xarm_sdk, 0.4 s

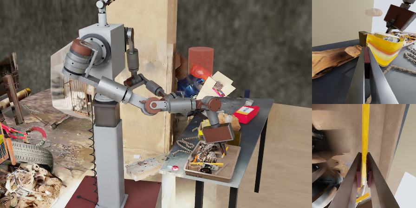R 681 -143 42, 34 -4 -94, 91 -23 34, 6. L 564 204 97, 73 -65 -21, -67 -75 0, 0. Base. Camera 570 -1792 908, -15 93 -34, 99 15 0
right.set_servo_cartesian([681.3, -143.0, 42.0, 160.4, -2.5, 76.8])
right.set_gripper_position(60)
left.set_servo_cartesian([564.4, 203.5, 97.4, 179.7, -77.8, -41.5])
left.set_gripper_position(0)
base.move(0.0, 0.0, 0.0)

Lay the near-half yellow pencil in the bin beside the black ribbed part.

right.set_servo_cartesian([687.5, -140.1, 18.3, 160.1, -2.6, 76.8])
right.set_gripper_position(0)
left.set_servo_cartesian([564.2, 203.6, 97.3, 179.6, -77.8, -41.5])
